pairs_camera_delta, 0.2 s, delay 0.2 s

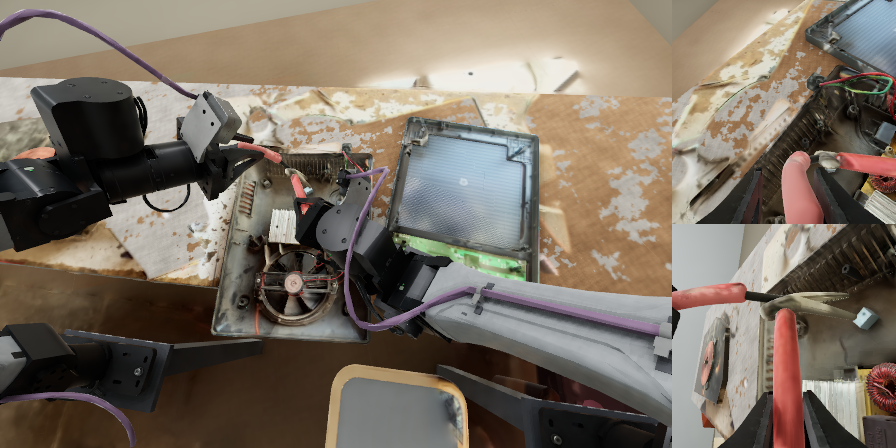R -54 -30 458, -58 -50 65, 60 27 75, 14. L -134 -117 430, 70 -34 63, 57 79 -21, 26. Camera 513, -7 -37 -93

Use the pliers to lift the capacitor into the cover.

R: position x=+0 y=+0 z=+1 rotation rx=+0.0 ry=+0.0 rz=+0.2 grip=-14 | L: position x=+4 y=-3 z=-3 rotation rx=+0.6 ry=+0.5 rz=+0.6 grip=-26
